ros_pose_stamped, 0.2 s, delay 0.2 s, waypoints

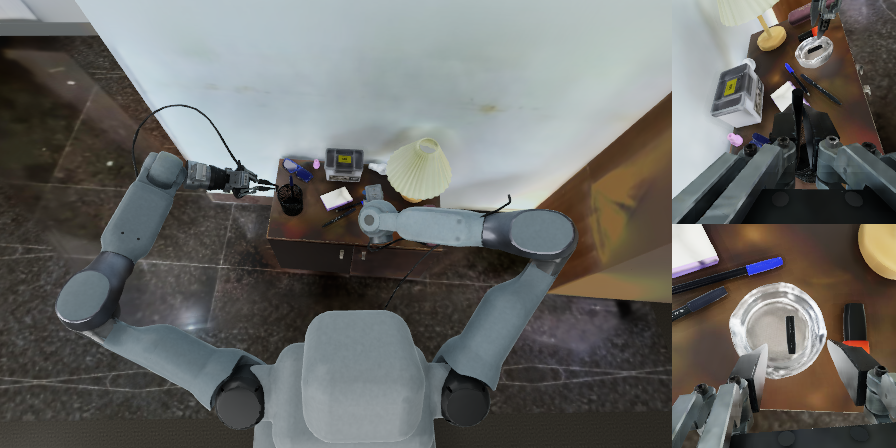R 503 -114 70, 42 -13 -90, 6 -98 17, 50. L 542 205 214, 13 -86 -50, -93 8 -37, 7. Camera 18 37 1114, 41 -1 -91, -1 -100 1
right_pose: {position: {x: 0.5033, y: -0.1135, z: 0.0699}, orientation: {x: 0.973, y: 0.048, z: 0.210, w: 0.076}}
right_gripper: {position: 0.0499}
left_pose: {position: {x: 0.5421, y: 0.2046, z: 0.2137}, orientation: {x: 0.516, y: -0.695, z: 0.442, w: 0.236}}
left_gripper: {position: 0.0074}

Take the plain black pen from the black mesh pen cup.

right_pose: {position: {x: 0.5034, y: -0.1133, z: 0.0702}, orientation: {x: 0.974, y: 0.048, z: 0.208, w: 0.077}}
right_gripper: {position: 0.0514}
left_pose: {position: {x: 0.5248, y: 0.1749, z: 0.2095}, orientation: {x: 0.386, y: -0.850, z: 0.337, w: 0.124}}
left_gripper: {position: 0.0000}
